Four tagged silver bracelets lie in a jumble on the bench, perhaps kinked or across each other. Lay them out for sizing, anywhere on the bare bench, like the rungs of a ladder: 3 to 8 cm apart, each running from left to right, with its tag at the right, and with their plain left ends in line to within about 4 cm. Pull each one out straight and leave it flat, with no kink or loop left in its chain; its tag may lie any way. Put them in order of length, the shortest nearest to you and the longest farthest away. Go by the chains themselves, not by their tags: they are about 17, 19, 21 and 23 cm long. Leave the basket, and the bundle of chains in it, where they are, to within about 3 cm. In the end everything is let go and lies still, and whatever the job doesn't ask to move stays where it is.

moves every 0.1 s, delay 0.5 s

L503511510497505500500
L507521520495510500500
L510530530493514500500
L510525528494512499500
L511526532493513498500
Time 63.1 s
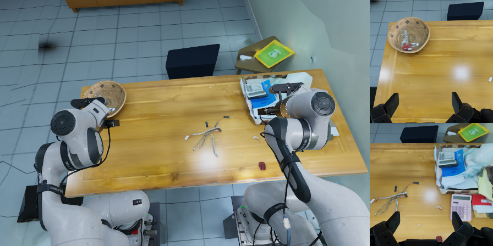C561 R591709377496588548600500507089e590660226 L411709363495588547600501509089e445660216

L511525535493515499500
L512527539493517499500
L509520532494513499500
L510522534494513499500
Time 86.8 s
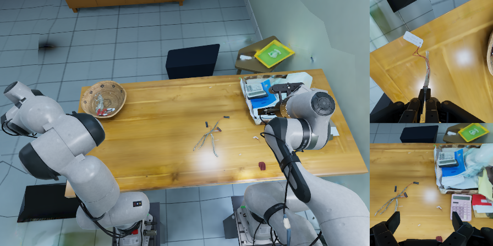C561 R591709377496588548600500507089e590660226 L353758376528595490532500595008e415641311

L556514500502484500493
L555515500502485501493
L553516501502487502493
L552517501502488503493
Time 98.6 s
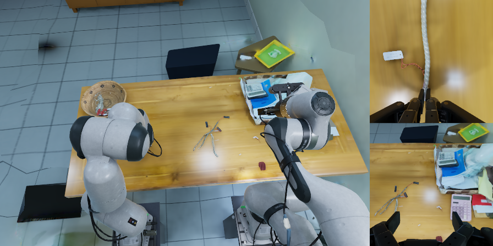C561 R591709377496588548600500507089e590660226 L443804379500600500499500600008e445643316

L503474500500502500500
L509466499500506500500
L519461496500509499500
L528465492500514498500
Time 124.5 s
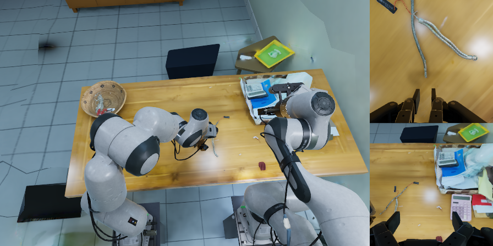C561 R591709377496588548600500507089e590660226 L513793370501600498571498430024e455644313

L503504503
L501501501
hold
L499498500
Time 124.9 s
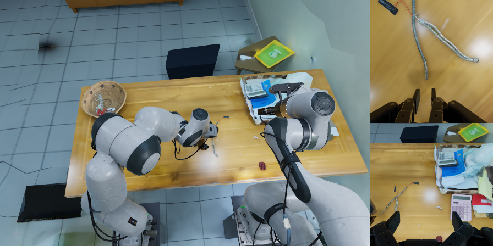C561 R591709377496588548600500507089e590660226 L514794371500600499572499430024e456644313

L499497499
L499497499
L499497499
L499497499
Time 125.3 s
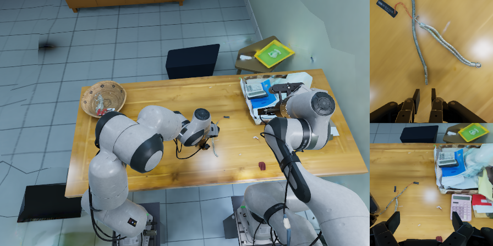C561 R591709377496588548600500507089e590660226 L515796372500600499572500431024e457646315

L499498499
L499498499
L499498499
L498498499
L498499498
L498500498
L498500498
L498500498
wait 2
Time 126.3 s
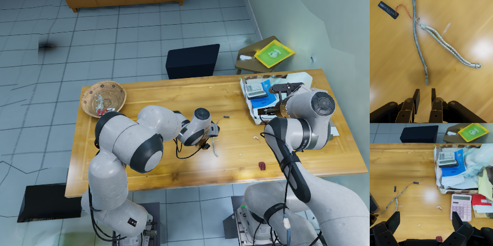C561 R591709377496588548600500507089e590660226 L515795373500600500572500431024e457646315

hold
hold
hold
L505508504
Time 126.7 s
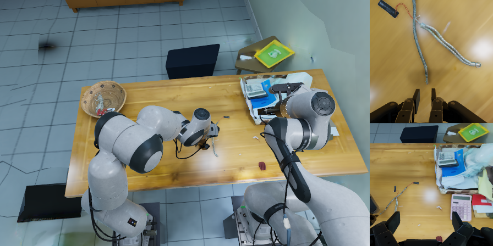C561 R591709377496588548600500507089e590660226 L515795372500600499572500431024e457645315

L508514507
L510519510
L510518510
L510520510
L509521509
L509520508
L508520507
L508518507
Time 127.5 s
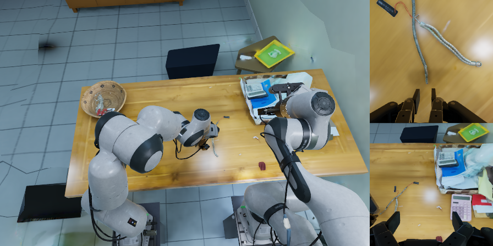C561 R591709377496588548600500507089e590660226 L514796372500600499572500430024e457646315

L508516507
L508515507
L508513507
L508512507
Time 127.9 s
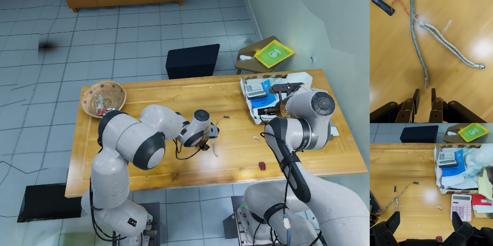C561 R591709377496588548600500507089e590660226 L515800373500600499571499430024e458648318

L508511507
L508510507
L507510507
L507510507
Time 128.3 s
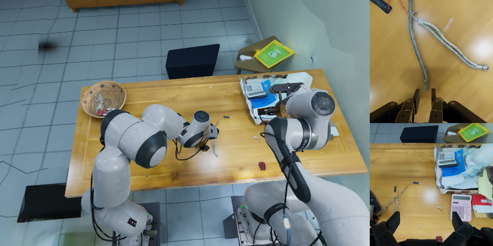C561 R591709377496588548600500507089e590660226 L515802373500600499571499430024e459649319

L507510507
L507509505
L505507504
L503504502
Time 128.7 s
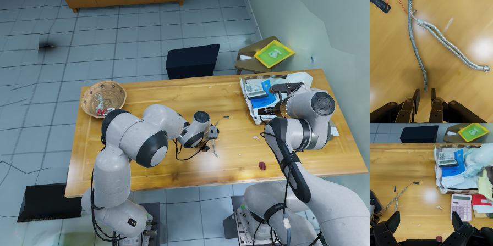C561 R591709377496588548600500507089e590660226 L515803373500600499571499430024e460650320

hold
L500500500
hold
hold
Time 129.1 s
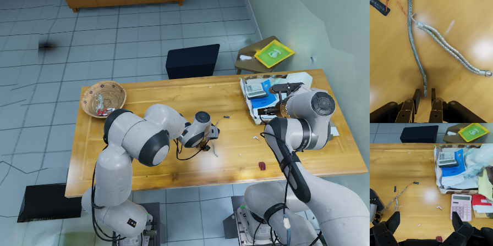C561 R591709377496588548600500507089e590660226 L516805374500600499572500430024e461651321

hold
L499500499
L498500498
L498500498500500500476
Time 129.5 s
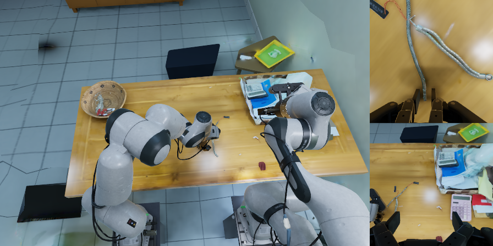C561 R591709377496588548600500507089e590660226 L517805375500600500572500431024e462652322

L498500498500500500476
L498500498500500500480
L497500498500500500490
L497500499500500500495
L497500499500500500495
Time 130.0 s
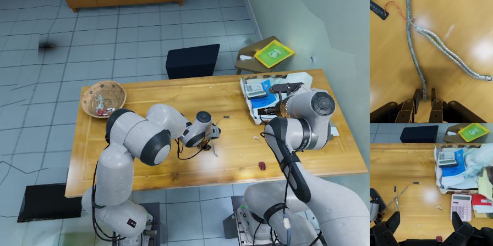C561 R591709377496588548600500507089e590660226 L518805375500600500572500431022e462652322

L497500499500500500495
L497500499
L497500499
L497500499
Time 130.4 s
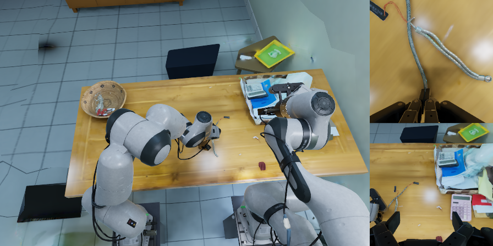C561 R591709377496588548600500507089e590660226 L518805375500600500572500431005e462652322

L497500499
L497485499499500501495
L498470499498501503495
L499450500495502505495
L502432502493503507495
L507416505490505508495
L510409506489507509495
L513408507488510508495
L515411507489512507495
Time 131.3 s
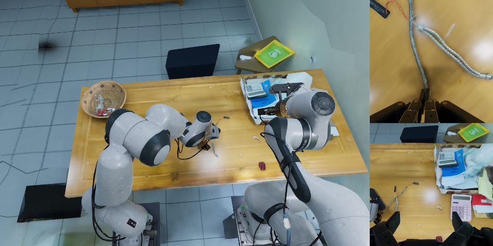C561 R591709377496588548600500507089e590660226 L517804375499600499572500431005e461651321

L517415510490516505495
L519417512491519504495
L520418515492523503495
L519418517493525502495
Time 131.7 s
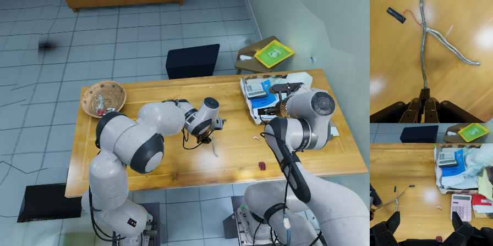C561 R591709377496588548600500507089e590660226 L515787376489599493570503429005e458646315

L518417519495527502495
L518417520495527502495
L515439513496520502495
L514462507496513501495
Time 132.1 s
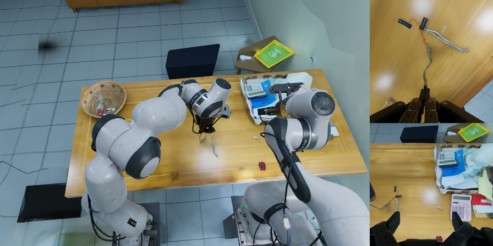C561 R591709377496588548600500507089e590660226 L517760381478597488559503419005e456643311

L512483501496508500495
L510495499496505500495
L509497498496504500495
L508495498497504500495
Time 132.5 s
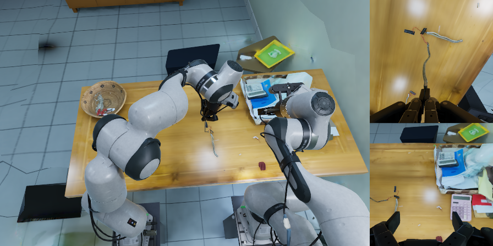C561 R591709377496588548600500507089e590660226 L520738387473596491538502408005e457643310

L508493499498503499495
L506493499
L503495499
L500497499
